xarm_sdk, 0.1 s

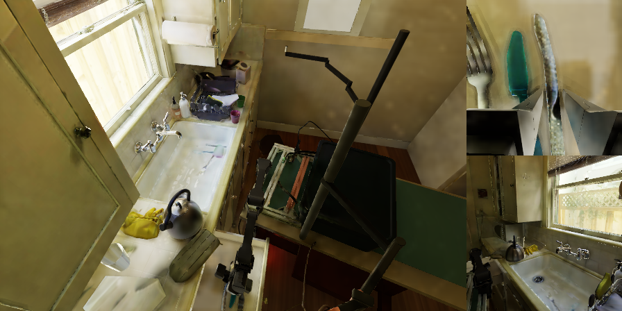R -55 587 11, 27 38 -88, 95 7 32, 26. Camera -196 826 1250, 29 -61 -73, -90 -43 0
arm.set_servo_cartesian([-55.4, 587.3, 11.1, 160.4, -20.1, 101.0])
arm.set_gripper_position(254)

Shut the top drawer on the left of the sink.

arm.set_servo_cartesian([-55.4, 587.5, 11.1, 160.4, -20.1, 101.0])
arm.set_gripper_position(321)
